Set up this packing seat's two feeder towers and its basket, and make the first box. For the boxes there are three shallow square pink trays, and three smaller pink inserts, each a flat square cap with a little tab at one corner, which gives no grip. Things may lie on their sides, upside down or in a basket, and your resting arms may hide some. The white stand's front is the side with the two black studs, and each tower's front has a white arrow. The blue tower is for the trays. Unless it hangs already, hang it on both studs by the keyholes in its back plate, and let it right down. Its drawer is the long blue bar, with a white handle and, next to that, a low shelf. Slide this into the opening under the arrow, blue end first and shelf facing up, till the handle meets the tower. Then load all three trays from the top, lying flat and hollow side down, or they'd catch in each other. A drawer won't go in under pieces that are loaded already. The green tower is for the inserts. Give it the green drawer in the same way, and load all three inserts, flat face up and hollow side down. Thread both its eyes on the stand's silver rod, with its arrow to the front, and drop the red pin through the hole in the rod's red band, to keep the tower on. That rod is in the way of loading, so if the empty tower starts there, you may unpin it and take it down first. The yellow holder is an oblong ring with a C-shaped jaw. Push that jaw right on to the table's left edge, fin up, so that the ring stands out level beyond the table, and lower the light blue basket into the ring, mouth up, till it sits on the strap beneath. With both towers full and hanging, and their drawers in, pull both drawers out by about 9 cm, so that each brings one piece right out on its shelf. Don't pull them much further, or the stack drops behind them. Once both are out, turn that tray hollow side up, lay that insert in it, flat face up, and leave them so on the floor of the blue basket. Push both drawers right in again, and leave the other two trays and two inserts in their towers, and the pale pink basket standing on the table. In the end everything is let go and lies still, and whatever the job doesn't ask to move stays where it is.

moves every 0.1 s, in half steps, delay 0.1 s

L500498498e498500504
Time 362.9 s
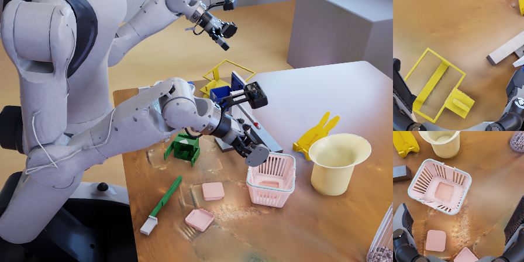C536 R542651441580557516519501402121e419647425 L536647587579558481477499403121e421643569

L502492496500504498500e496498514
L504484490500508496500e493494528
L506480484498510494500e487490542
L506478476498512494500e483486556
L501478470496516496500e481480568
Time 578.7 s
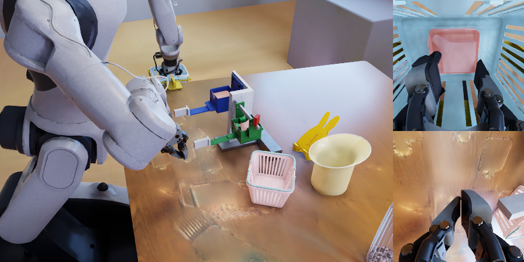C536 R491692479537592513586460533000e475609396 L473720639499599516596497527047e454581619

hold
hold
hold
R510500506500500502500 L498470500
R520500512 L498440500
R522498512 L502450500
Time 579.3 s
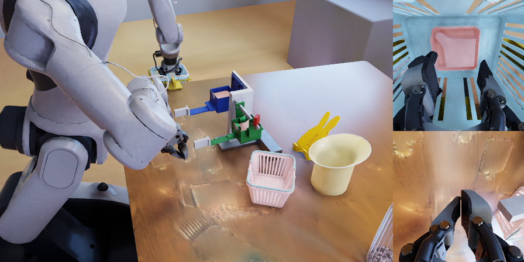C536 R492693480536592513586461533000e475609397 L472715640498599517596498527048e451578621

R516498508502498500500 L506448498
R514498506 L502440500
R516496504 L504440500
R512498502 L506462498
R510498504 L504470498
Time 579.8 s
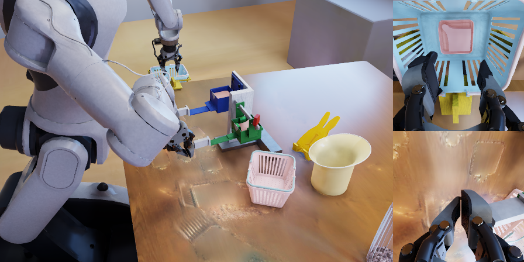C536 R495692481536592514586461533000e477608398 L472703640498599516596497527048e440569625

R510498504 L502470498
R510496504e512490508 L504470498
R508496504e512488508 L504476498e450504509
R508496502 L504480498e452510509
R508498502 L504484496
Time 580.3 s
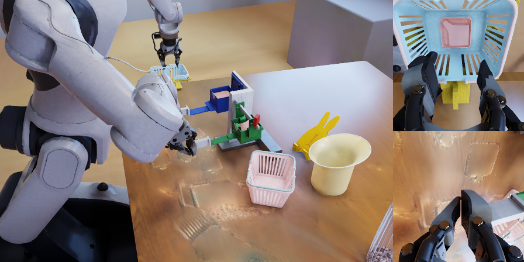C536 R497692482536592515586461533000e478607399 L472696640498599516596498527048e430568627

R504500502 L504490498
R508498502 L502496498
R512496504
R516496506
R512496504
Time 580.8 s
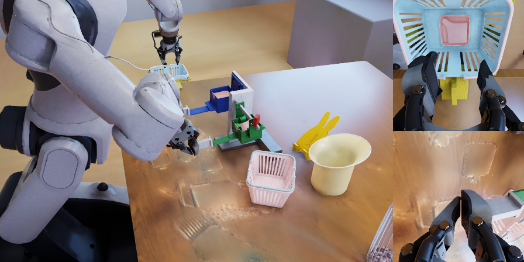C536 R499691483536592514586461533000e479606400 L473695640499599516596497528048e426569628

R506498502
hold
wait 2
R510498504
R518496508
R522496510
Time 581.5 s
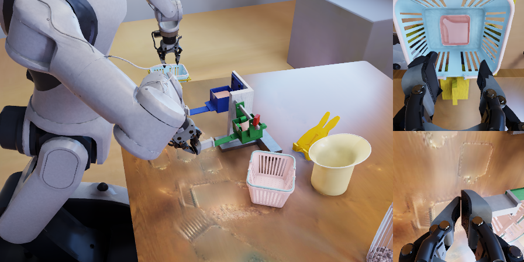C536 R501691483536592514586461533000e479606400 L473695639499599516596497527048e426569628

R520496508
R516496506
R516496506
R514498506
R514498506
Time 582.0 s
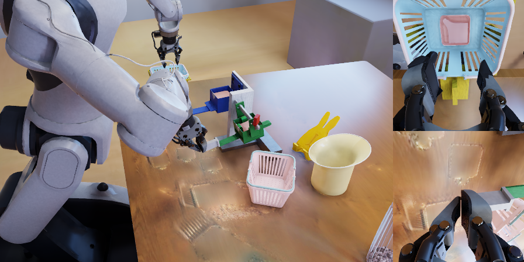C536 R505690485536592514586461533000e481605402 L473695639499599516596497527048e426569628

R512498504
R508498502
R504498500
hold
hold
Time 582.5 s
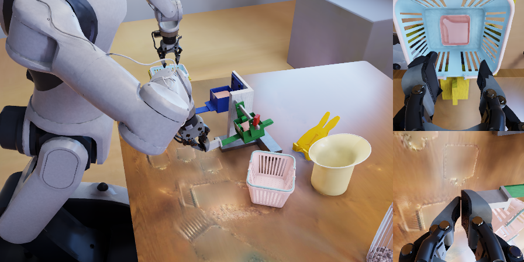C536 R506690485536592514586461533000e481606402 L473695639499599516596497527048e426569628

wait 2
R502504500504502488500
R504506502509502474500
R492514498509500472500
R490516496509498474500
R494516496509500474500
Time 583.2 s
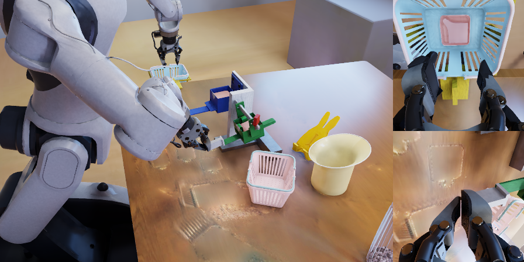C536 R509691486555581521576441529000e479608401 L473695639499599516596497527048e426569628

R494514496509500474500
R502512500506500486500
R512510502
R522500506
R520496508
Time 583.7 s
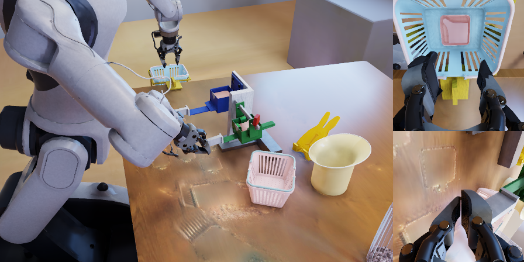C536 R511692487564573524568432526000e477611401 L473695639499599516596497527048e426569628

R516496508
R510498504
R508498504e496508502
R510500504e496508502
R512502504
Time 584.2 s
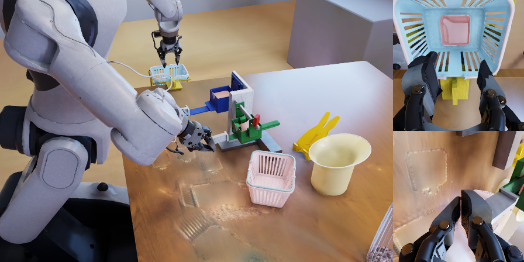C536 R515691488564573524568431526000e477611402 L473695639499599516596497527048e426569628

R510502504
R504500504
hold
hold
hold
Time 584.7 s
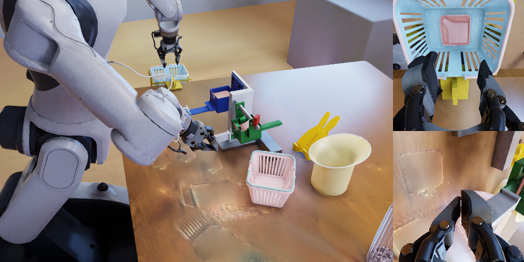C536 R516691488564573524568432526000e478611402 L473695639499599516596497527048e426569628

hold
R508500504
R516498506
R522496508
R518496506
R514498506
R514498506
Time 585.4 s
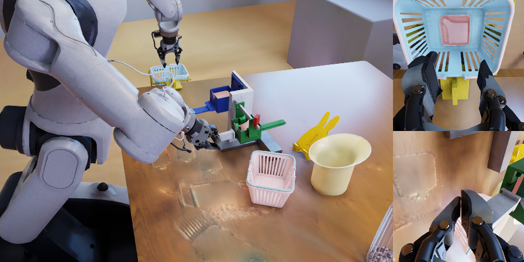C536 R520691490564573524568432526000e478611403 L473695639499599516596497527048e426569628

R514498506
R514498504
R510498504
R508498502
R504498502
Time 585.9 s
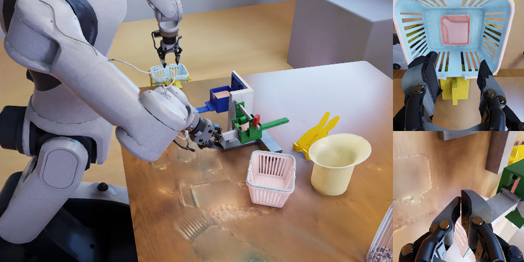C536 R522691491564573524569432526000e479611404 L473695639499599516596497527048e426569628

hold
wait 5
R492498496
R482498492
R460500487
R444502483
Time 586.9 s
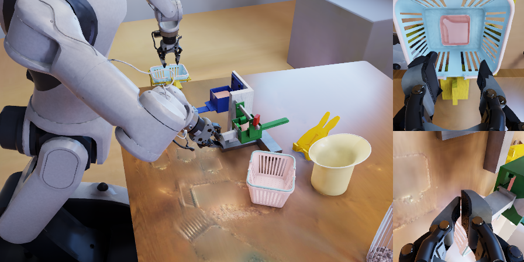C536 R520690490565572524567431525000e478611403 L473695639499599516596497527048e426569628

R414504502508496510500
R394502520518494518500
R381502534524492524500
R381502538527492525500
R383502548531492527500e460528479
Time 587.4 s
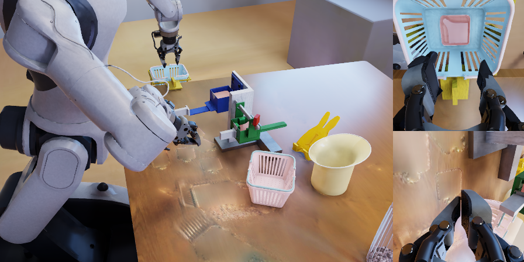C536 R494689497552575542576438517000e472614398 L473695639499599516596497527048e426569628

R387500556535492529500e458532479
R397498566543494533500
R409498574547494535500
R444496577549498533500
R472498581549502531500
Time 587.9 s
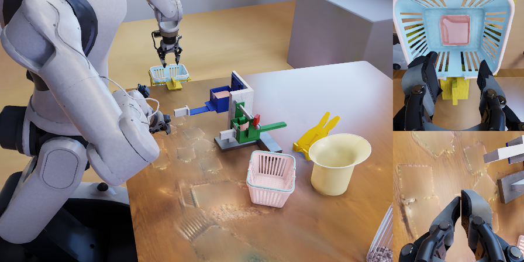C536 R474687514531564570589455502000e466620397 L473695639499599516596497527048e426569628

R503498572543504525500
R519500564536506521500e480534524
R517502536520504512500e484524514
R502506510506502506500
R494504500
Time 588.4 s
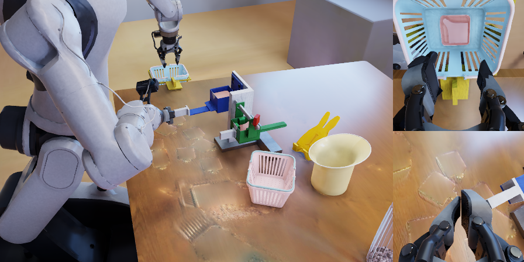C536 R477686527525548584595469489000e462626400 L473695639499599516596497527048e426569628

R494502500
R494504498
R494504498
R494504498
R494502500
R494502500
R496502500
R496502498
R496502498
R496502500
R508498504
R518496508498498502500
R518494508
R516496506
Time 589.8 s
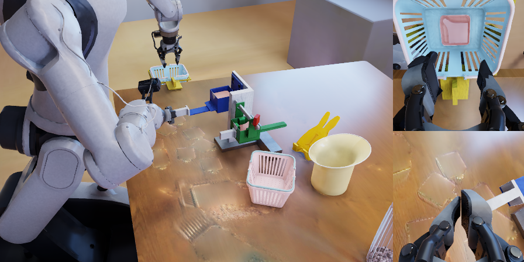C536 R479685528524549584595470490000e463626401 L473695639499599516596497527048e426569628

R514500506
R516500506
R510498504
R510498504
R510500504
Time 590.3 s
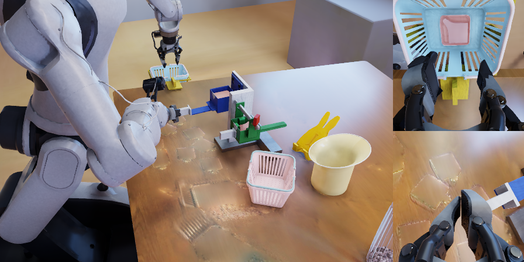C536 R482685529524549584595470490000e464626402 L473695639498599516596497527048e426569628

R516498506
R514498506
R508498504
hold
hold
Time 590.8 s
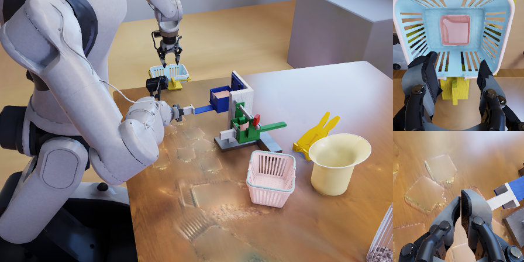C536 R484685530524549584595470490000e465626403 L473695639498599516596497527048e426569628

hold
R512500504
R524500508
R532498509
R526496509
R520498508
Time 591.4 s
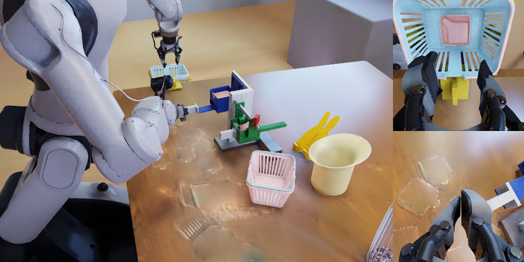C536 R488685531524549583595471490000e467625404 L473695639498599516596497527048e426569628

R512498506
R510498504
R510498504
R514500504
R514500506
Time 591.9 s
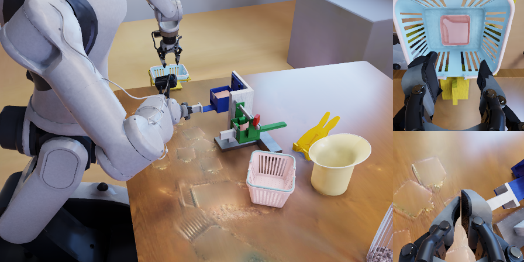C536 R491685532524549584595470490000e468625406 L473695639499599516596497527048e426569628

R512498506
R506498504
hold
hold
hold
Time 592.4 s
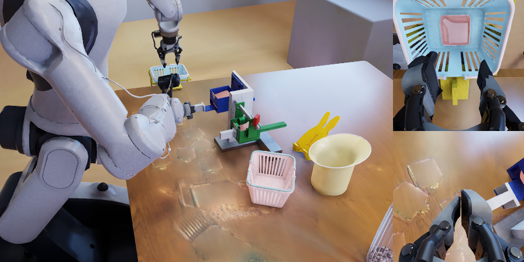C536 R493685533524549584595470490000e469625407 L473695639499599516596497527048e426569628

R510500504
R522498508
R528498509
R526498509
R518498506
R516498504
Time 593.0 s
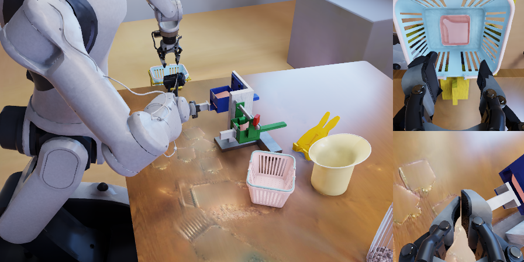C536 R498684535524549584595471490000e470625409 L473695639498599516596497527048e426569628

R514498504
R514498506
R508498504
R508500504
R512500504
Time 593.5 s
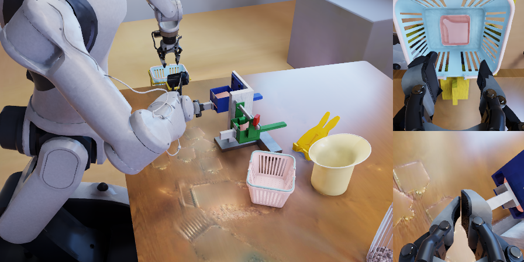C536 R500684536524549584595471490000e471625410 L473695639498599516596497527048e426569628

R512498504
R506498502
hold
hold
hold
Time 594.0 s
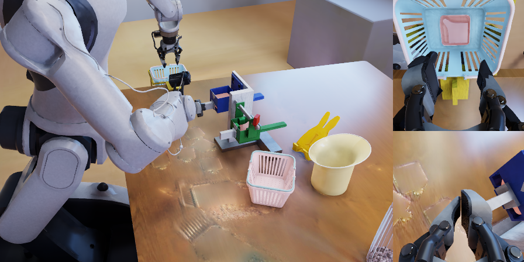C536 R501684536524549584595471490000e471624409 L473695639498599516596497527048e426569628

R486496490
R468494479
R455484463500500500514
R455474451498500500514
R467460445498500500540
R475456442500500502533
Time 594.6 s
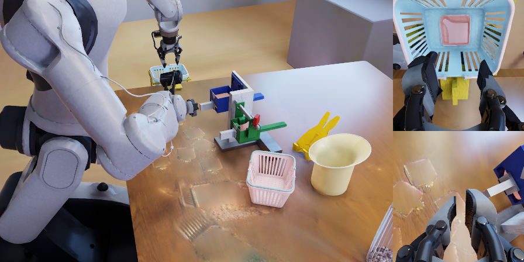C536 R494678528525549584595470490022e468622401 L473695639498599516596497527048e426569628

R483460448500500500537
R485468456498500500521
R489482474498500500511
R496494490e488500488
hold
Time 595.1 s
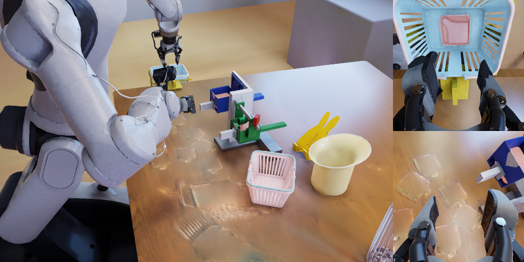C536 R491671520525549583595469490059e465617392 L473695639498599516596497527048e426569628

R496502498
R494504498
R494502498
R496502498
R496502498
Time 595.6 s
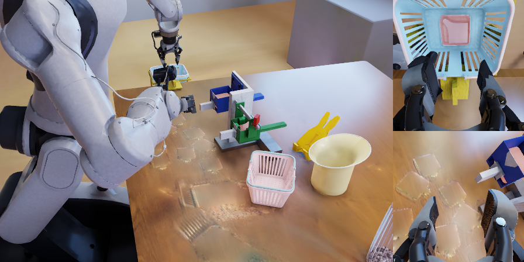C536 R491671520525549583595470490059e464617392 L473695639498599516596497527048e426569628

R496502500
R496502500
R496502498
R496502498
R496502500
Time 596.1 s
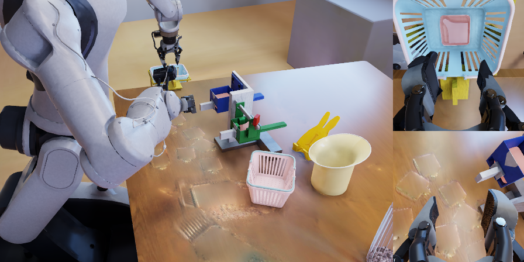C536 R491671520525549583595470490059e464617392 L473695639498599516596497527048e426569628

R496502500
R496502500
R496502498
R496502498
R496502500
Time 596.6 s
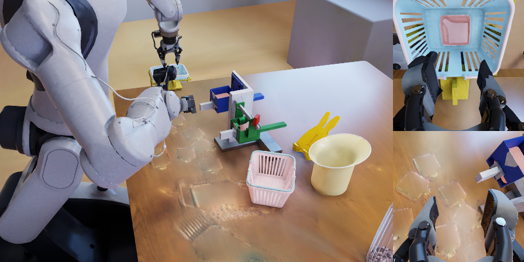C536 R491671520525549583595470490059e464617392 L473695639498599516596497527048e426569628

R496502500
R496502500
R496502498
R496502500
done
